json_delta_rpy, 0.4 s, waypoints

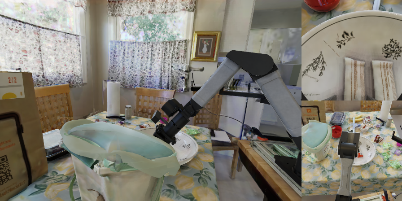R 449 -143 36, 61 1 -79, 0 -100 -2, 56. Camera 423 456 405, 14 -97 -22, -99 -16 5

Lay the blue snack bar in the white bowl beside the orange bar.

{"arm": {"position": {"x": 3.9, "y": -1.3, "z": 32.2}, "rotation": {"roll": -0.4, "pitch": -1.1, "yaw": -0.2}, "grip": 0.75}}
